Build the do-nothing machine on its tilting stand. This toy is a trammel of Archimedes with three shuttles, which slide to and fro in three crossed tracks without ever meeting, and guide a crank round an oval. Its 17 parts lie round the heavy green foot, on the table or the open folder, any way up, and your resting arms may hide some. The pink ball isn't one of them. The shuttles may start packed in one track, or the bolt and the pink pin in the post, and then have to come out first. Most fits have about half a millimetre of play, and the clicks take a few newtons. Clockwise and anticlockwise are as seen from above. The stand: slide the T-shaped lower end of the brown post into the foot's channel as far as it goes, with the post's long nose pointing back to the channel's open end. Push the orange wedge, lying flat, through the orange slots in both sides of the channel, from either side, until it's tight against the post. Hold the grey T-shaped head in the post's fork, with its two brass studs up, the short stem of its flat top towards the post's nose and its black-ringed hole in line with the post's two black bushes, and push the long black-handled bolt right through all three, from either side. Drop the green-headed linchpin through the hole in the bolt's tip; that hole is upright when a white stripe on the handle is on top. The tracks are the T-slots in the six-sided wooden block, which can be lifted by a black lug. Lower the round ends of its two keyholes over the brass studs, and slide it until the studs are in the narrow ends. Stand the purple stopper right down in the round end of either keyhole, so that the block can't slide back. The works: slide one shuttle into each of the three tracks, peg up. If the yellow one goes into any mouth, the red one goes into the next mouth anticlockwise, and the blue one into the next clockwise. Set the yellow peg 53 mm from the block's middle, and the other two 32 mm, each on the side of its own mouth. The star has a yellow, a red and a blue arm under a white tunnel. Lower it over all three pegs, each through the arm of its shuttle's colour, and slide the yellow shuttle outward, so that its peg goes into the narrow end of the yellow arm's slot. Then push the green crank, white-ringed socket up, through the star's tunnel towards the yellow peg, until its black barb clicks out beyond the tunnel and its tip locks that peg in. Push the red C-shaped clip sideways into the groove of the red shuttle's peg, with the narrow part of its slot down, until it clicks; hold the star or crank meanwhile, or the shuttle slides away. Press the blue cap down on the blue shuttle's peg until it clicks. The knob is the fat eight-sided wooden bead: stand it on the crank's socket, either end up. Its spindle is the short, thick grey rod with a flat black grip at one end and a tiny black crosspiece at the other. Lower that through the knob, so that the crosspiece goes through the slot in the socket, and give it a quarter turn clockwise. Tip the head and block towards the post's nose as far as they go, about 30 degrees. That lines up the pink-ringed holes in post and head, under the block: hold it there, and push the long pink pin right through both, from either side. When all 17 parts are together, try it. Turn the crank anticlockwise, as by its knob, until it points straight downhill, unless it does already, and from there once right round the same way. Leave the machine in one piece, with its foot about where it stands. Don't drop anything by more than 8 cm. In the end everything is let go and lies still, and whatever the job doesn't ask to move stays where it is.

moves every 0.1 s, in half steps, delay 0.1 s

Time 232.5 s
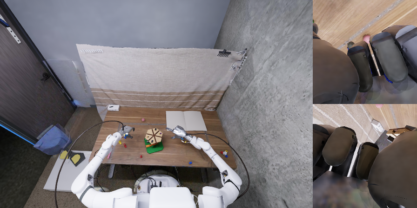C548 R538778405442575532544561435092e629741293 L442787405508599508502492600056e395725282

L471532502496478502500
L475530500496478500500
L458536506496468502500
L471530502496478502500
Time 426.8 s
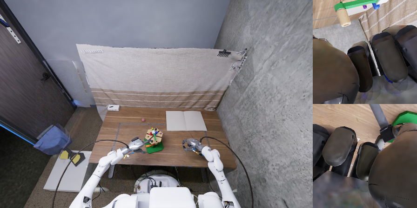C548 R563776368442581495493489401016e622758255 L485762362554580527543447573092e396734255

R435462514504492520490
R434462512504492520490
R436464511504492520490
R436462511504492520490
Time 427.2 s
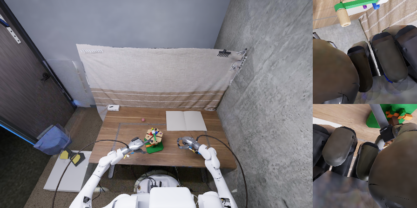C548 R550769370432573493500491400016e618761260 L485762362554580527543447573092e396734255

R434462512504492520490
R435462514504492520490
R434462512504492520490
R434462512504492520490
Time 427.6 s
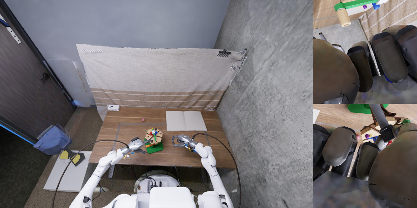C548 R538762372423563491506493400016e613764265 L485762362554580527543447573092e396734255

R433462511502492521490
R433462511502492521490
R431460512504490520490
R433462511504490520490
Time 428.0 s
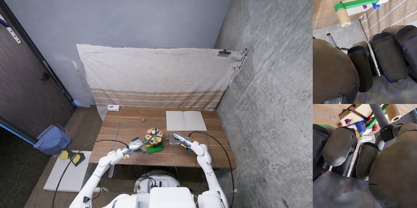C548 R525756374416552487513496401016e608767270 L485762362554580527543447573092e396734255

R434462512504492520490
R438464511504492520490
R443466508503492519490
R460476506502494512490
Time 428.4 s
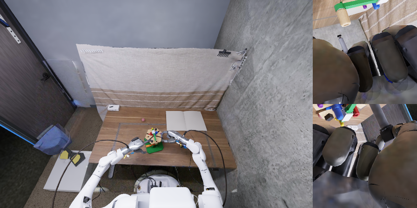C548 R513750376411542484518501402016e602769275 L485762362554580527543447573092e396734255

R466482504501496511490
R469486505501496511490
R469488505501496511490
R475490504502496508490
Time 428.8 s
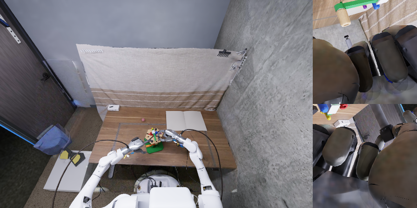C548 R507747377408536482520503402016e598770277 L485762362554580527543447573092e396734255

R485492501
R492500502
R496506502
R496512502
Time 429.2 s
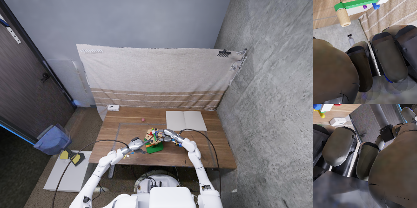C548 R505748377408535481522504402016e597771278 L485762362554580527543447573092e396734255

R496514500
R496516500
R497508499
hold
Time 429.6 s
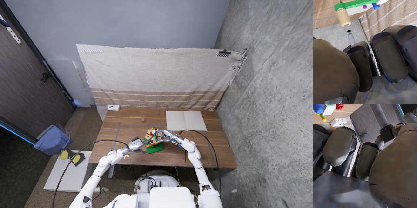C548 R505750377408535481522504402016e597771277 L485762362554580527543447573092e396734255

hold
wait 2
R496504500
R495510498500504500490
R495514498
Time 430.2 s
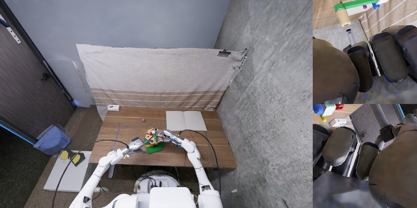C548 R505751378408535482520504402016e596771277 L485762362554580527543447573092e396734255

R496508497
hold
hold
hold
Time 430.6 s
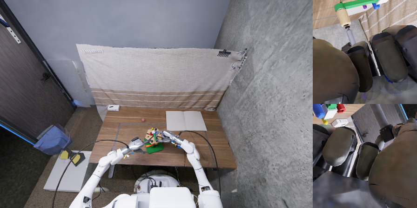C548 R504752377408534483520504402016e596771275 L485762362554580527543447573092e396734255

hold
R500504500
R502508499
R502514499
R500516500
R500516500
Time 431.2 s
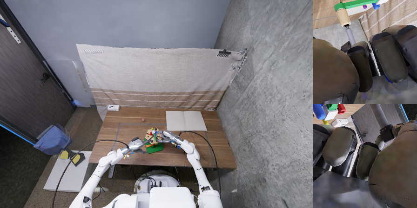C548 R504754377408534483520504402016e596771275 L485762362554580527543447573092e396734255

R499516498
R500516500
R500516500
R500512500
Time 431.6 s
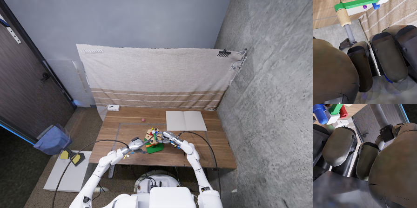C548 R504756377408534483520504402016e596772274 L485762362554580527543447573092e396734255

R500506500
hold
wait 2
R500508500500502500490
R500512500
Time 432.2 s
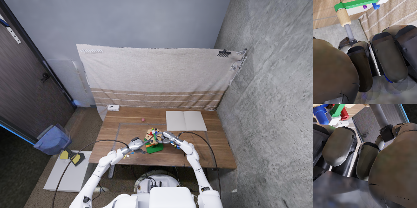C548 R504757378408534483519504402016e596772274 L485762362554580527543447573092e396734255

R499516498497502499490
R499516498497504499490
R497514499
R496514497
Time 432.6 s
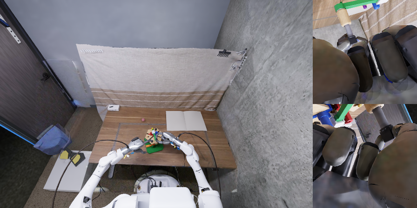C548 R504760377407535485517503402016e596772272 L485762362554580527543447573092e396734255

R497514499
R500516500
R500510500
R500504500
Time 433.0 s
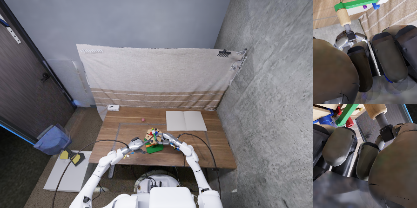C548 R504763378407534485517503402016e595772272 L485762362554580527543447573092e396734255

hold
hold
R499506498
R499512498
R500512500
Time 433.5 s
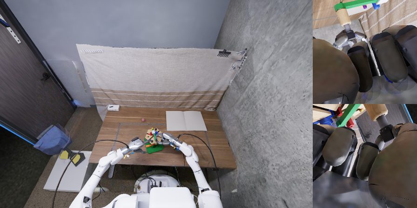C548 R504763377407534485517503402016e595772271 L485762362554580527543447573092e396734255

R500510500
R500510500
R500514500
R500518500
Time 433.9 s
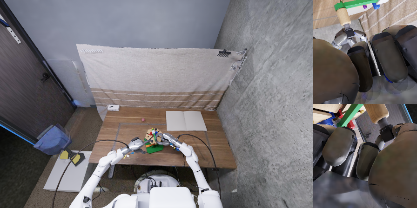C548 R504764377407534485517504402016e595772271 L485762362554580527543447573092e396734255

R501516502
R503516501
R503516501
R503516501
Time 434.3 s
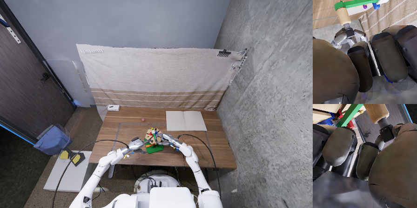C548 R504764377407534485518505402016e595772271 L485762362554580527543447573092e396734255

R503514501
R503514501
R501512502
hold
hold
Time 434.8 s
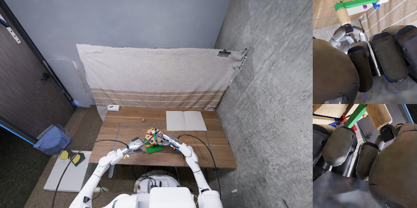C548 R504766378407534485517503402016e595772271 L485762362554580527543447573092e396734255

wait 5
R500500500500502500517
R500500500500502500517
R500498500500500500513
R500498500
hold
